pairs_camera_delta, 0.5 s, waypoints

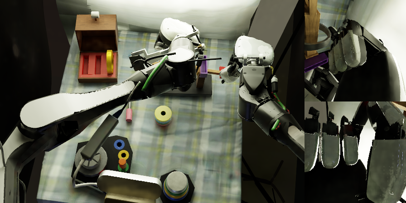R 194 -82 1065, -63 -7 77, -53 77 -37, 0, tips 43 84 63, 45 58 67, 27 75 4, 41 71 -10, 53 70 -27. L 60 -92 1054, 10 50 86, 3 -86 50, 62, tips 16 -116 84, 16 -27 86, 19 -74 17, 37 -73 8, 51 -74 -6. Camera 1016, 0 -43 -90

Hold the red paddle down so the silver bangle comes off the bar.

R: position x=-2 y=+7 z=+12 rotation rx=-0.6 ry=+0.8 rz=-0.6 thumb thumb_x=+0 thumb_y=+0 thumb_z=+0 index index_x=+0 index_y=+0 index_z=+0 | L: position x=+4 y=-11 z=-23 rotation rx=+0.1 ry=+0.3 rz=-0.2 grip=-11 thumb thumb_x=+0 thumb_y=+0 thumb_z=+0
